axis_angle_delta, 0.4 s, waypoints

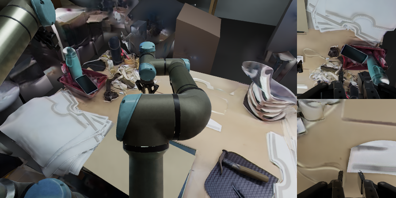R 661 200 76, 0 0 -100, 3 -100 0, 29. L 440 527 431, 39 0 -92, 0 100 0, 29. Camera -27 -107 816, 64 28 -72, 40 -92 0

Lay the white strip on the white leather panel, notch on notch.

right position: 1.2 -0.2 -1.0; rotation: 0.01 -0.02 -1.00 4.9; gripper: 3.0
left position: 0.1 0.1 0.1; rotation: 0.67 -0.71 -0.21 0.3; gripper: 3.0
